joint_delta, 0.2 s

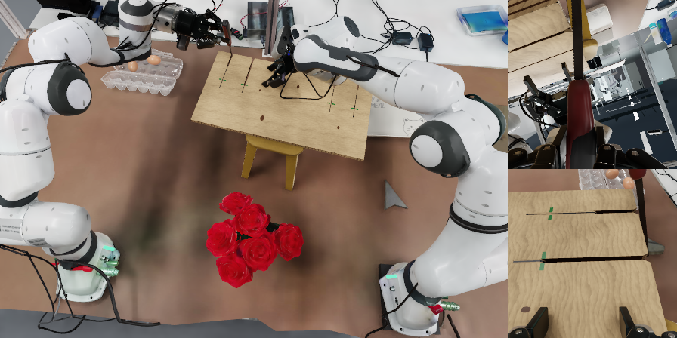R joints 20 34 18 -89 33 146 -71, 620 -6 257, 11 63 -77, 98 -18 0, 71. L joints 2 45 -19 -74 -71 104 -46, 697 142 352, -11 -98 -16, 93 -16 33, 30. Camera -206 -18 1196, 44 3 -90, 9 -100 2

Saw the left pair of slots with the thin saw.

R496516507503508509483499 L499503499506498501500471
